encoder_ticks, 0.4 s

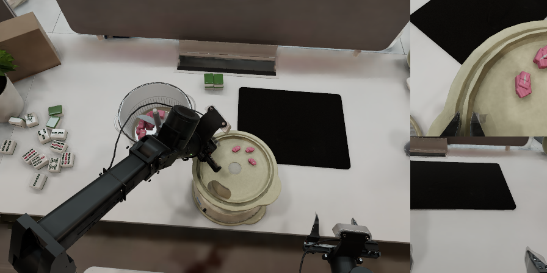R joints 1 1 0 -14 3 -2, 238 -311 117, 96 -5 -27, -3 -100 5, 88. L joints -32 101 83 -27 11 13, 404 16 185, 46 -54 -71, -76 -65 0, 7. Camera 62 18 901, 44 3 -90, 8 -100 1
2056,2064,2053,1889,2085,2030,88,1682,3202,2996,1744,2171,2201,7

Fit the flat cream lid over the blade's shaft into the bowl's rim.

2056,2064,2053,1889,2085,2030,88,1681,3200,3020,1718,2166,2197,0
